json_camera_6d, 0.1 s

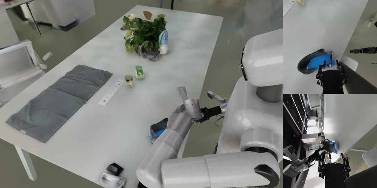R 318 130 1095, -95 31 9, 29 68 67, 70. L 200 153 1027, -5 34 94, 99 -9 8, 46. Camera 926, 0 -74 -68
{"right": {"position": [0.318, 0.130, 1.095], "rotation": [-0.152, -0.663, 0.733, 0.289, 0.679, 0.674], "gripper": 0.070}, "left": {"position": [0.200, 0.153, 1.027], "rotation": [-0.114, -0.937, 0.330, 0.992, -0.092, 0.083], "gripper": 0.046}}

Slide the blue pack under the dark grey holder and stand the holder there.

{"right": {"position": [0.318, 0.130, 1.095], "rotation": [-0.152, -0.663, 0.733, 0.288, 0.680, 0.674], "gripper": 0.070}, "left": {"position": [0.177, 0.143, 0.978], "rotation": [-0.117, -0.940, 0.320, 0.991, -0.091, 0.094], "gripper": 0.070}}
